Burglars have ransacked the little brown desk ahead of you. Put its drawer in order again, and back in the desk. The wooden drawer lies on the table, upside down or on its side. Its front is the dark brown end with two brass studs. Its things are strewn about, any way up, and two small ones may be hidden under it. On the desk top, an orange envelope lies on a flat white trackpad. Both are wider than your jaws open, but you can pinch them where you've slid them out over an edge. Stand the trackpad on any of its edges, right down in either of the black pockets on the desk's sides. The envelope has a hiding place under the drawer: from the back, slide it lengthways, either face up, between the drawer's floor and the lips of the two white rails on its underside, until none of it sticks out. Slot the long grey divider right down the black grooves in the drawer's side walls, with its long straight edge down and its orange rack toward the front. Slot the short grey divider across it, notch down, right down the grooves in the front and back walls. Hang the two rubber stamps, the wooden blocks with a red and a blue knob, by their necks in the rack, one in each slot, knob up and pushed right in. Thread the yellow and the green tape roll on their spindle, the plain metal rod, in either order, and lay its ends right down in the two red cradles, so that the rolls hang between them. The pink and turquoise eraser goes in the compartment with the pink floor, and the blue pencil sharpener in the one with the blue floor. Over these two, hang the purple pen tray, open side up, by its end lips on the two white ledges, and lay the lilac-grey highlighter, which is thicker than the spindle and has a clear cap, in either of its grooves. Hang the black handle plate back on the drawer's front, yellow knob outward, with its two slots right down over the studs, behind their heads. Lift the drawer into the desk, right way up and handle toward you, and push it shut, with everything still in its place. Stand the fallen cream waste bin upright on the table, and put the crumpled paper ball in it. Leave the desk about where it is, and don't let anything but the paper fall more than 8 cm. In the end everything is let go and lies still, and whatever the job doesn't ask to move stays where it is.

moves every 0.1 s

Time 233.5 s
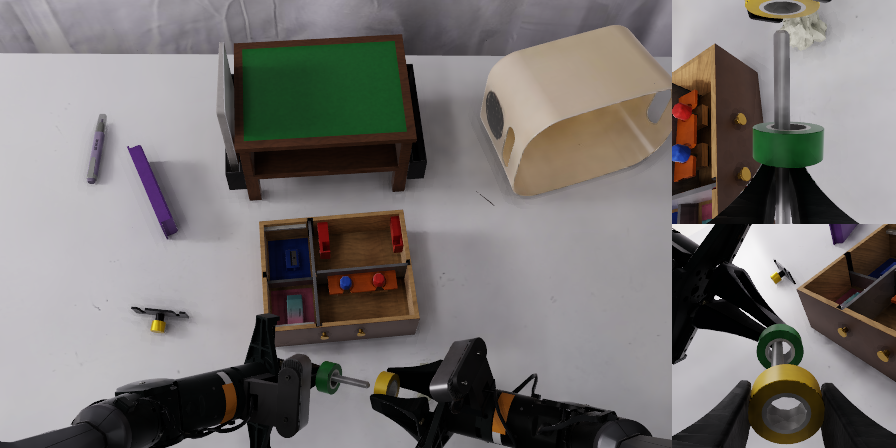C564 R515719302414539532547537580037 L495726309569563536495554416008

R498496498
R498496498
R498496498
R499497499
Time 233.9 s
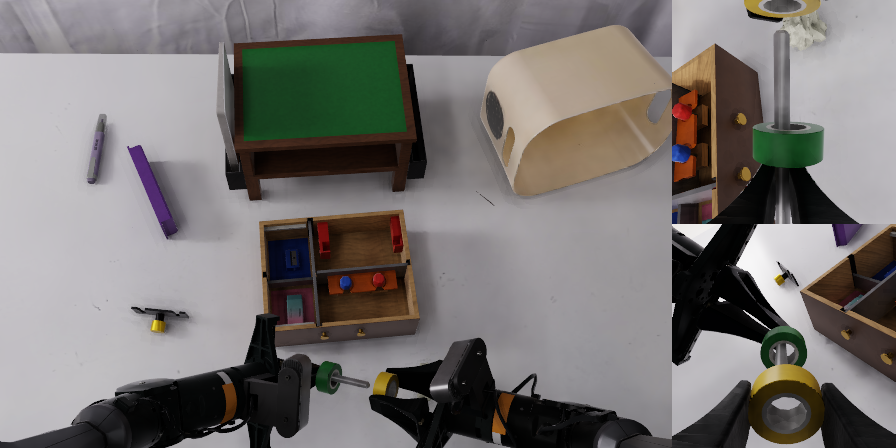C564 R515718301413537532546538581037 L495726309569563536495554416008

hold
hold
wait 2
R497500501
R494501501
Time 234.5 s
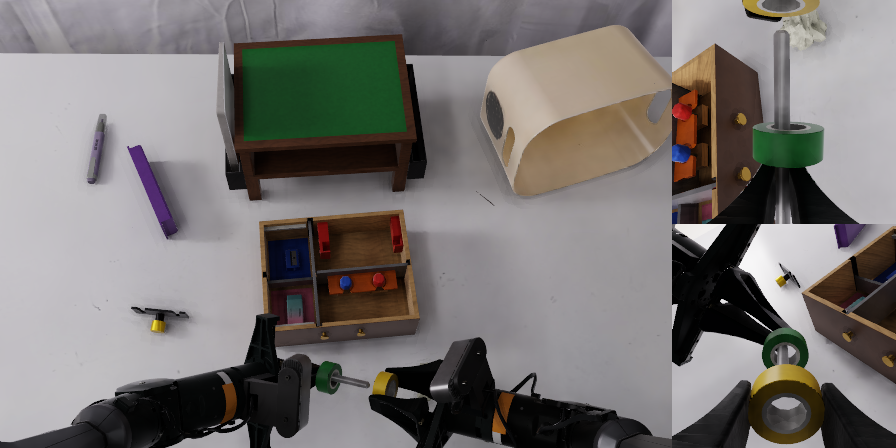C564 R514718302413537531545537581037 L495726309569563536495554416008

R492502501
R492504502501499500490
R493505502
R492505502
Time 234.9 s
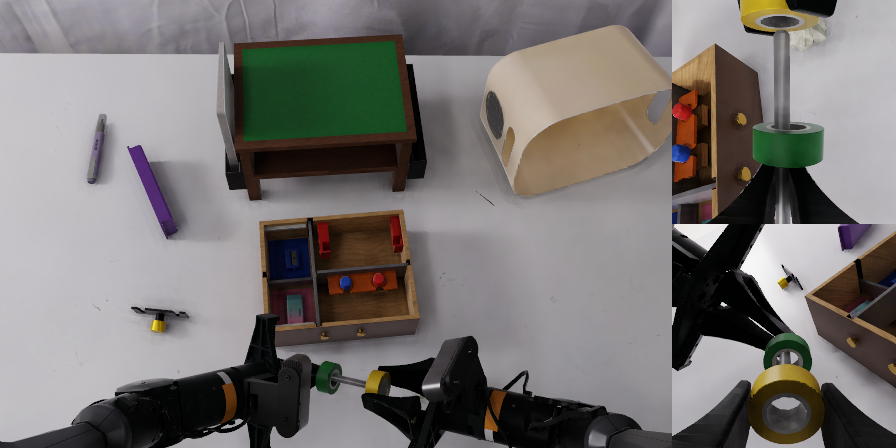C564 R512719302412536531544537582037 L495726309569563536495554416008

R492505502
R492505503
R492505503
R491504503
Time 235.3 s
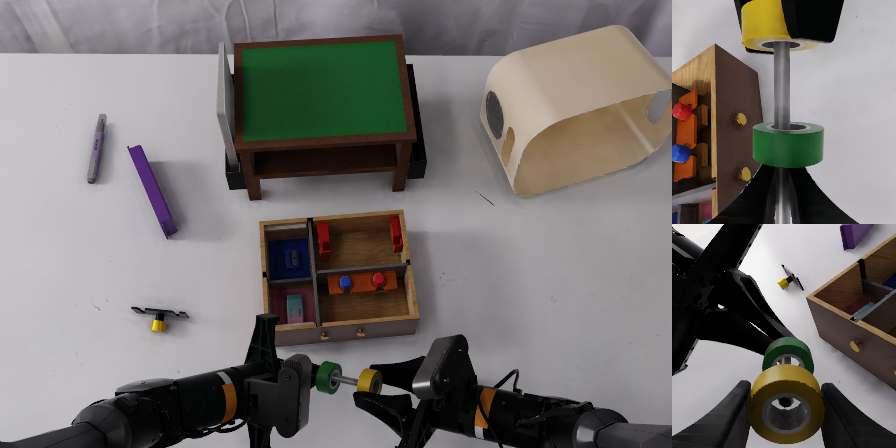C564 R510720303412536531544537582037 L495726309569563536495554416008

R493503502
R494504502
R493505502
R493505502
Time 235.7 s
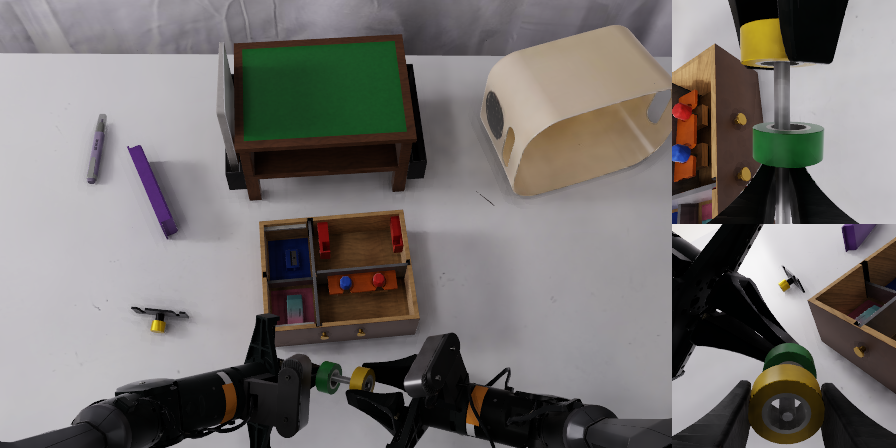C564 R508720304412536531544537582037 L495726309569563536495554416008

R493505502
R493505502
R494505502
R493505502
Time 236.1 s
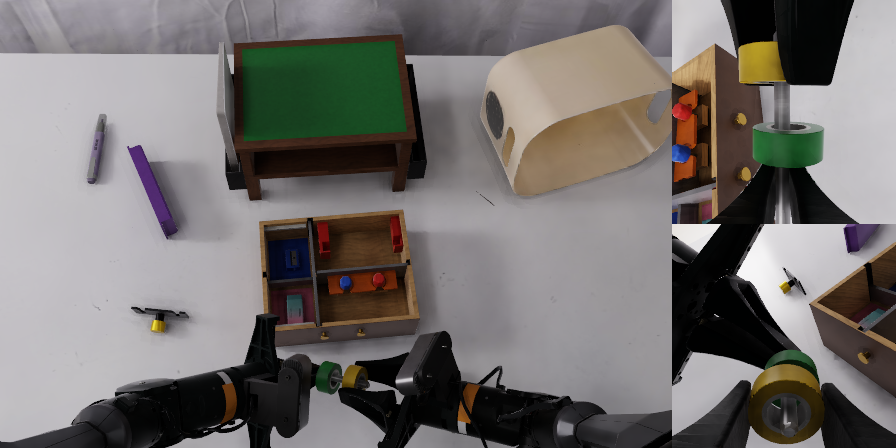C564 R505721304412536531544537582037 L495726309569563536495554416008

R492506502
R493506502
R496505502
R499505501
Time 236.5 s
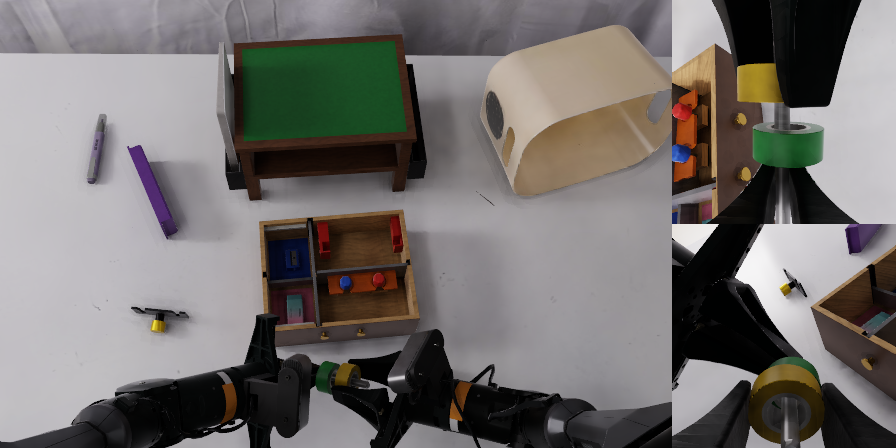C564 R504721305412535531543537582037 L495726309569563536495554416008

R500504500
R500504500
R500504500
R500504500
R500503500
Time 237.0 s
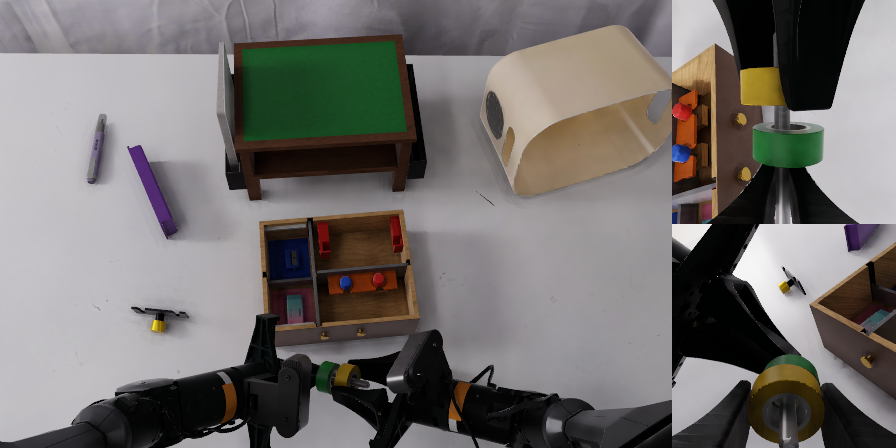C564 R504722305412536531544537582037 L495726309569563536495554416008

hold
hold
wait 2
R500500500500500500514
R500500500500500500514
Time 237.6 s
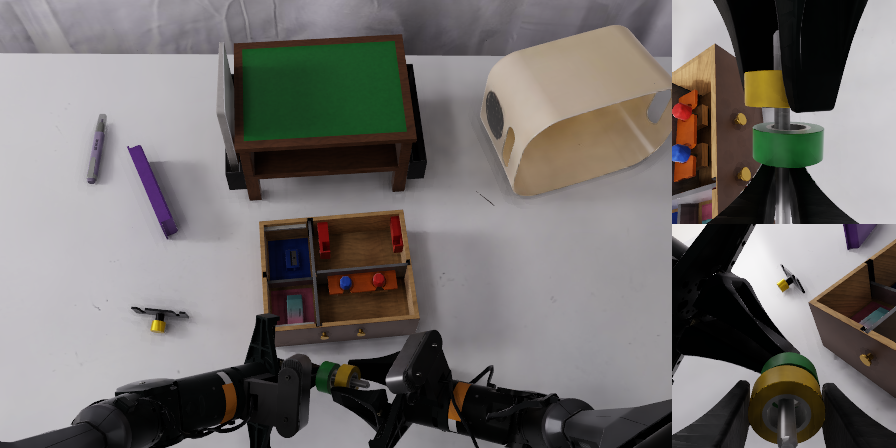C564 R504722305412537531544537582044 L495726309569563536495554416008

R500500500500500500511
hold
R510496496
R520491493
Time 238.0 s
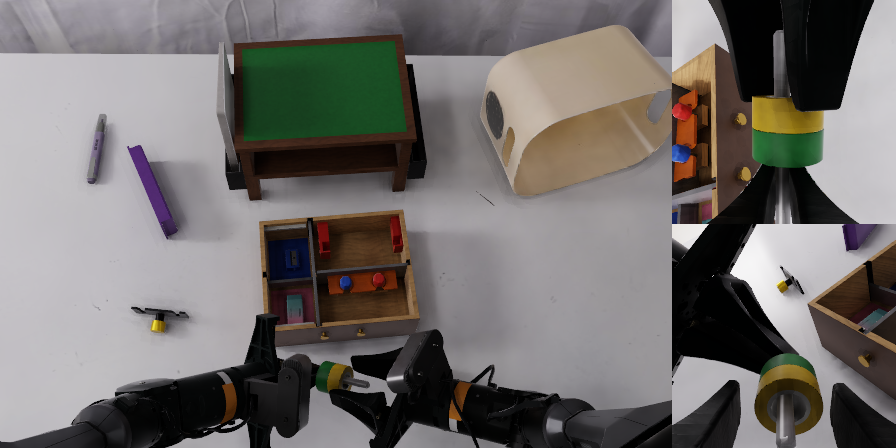C564 R504722305412536531544536582049 L495726309569563536495554416008

R531487488
R538487483
R536490487502504496500
R532493492506508493500
